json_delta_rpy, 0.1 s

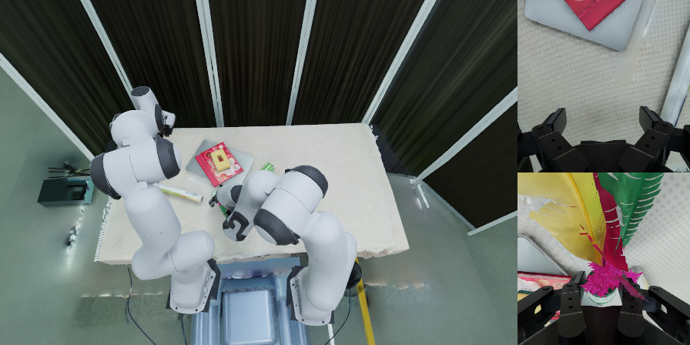R 333 193 78, 35 39 -85, -75 67 1, 38. L 546 473 162, 0 0 -100, -100 -1 0, 85. Camera -190 -17 1230, 50 2 -87, 8 -100 2

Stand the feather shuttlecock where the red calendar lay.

{"right": {"grip": 0.44}}
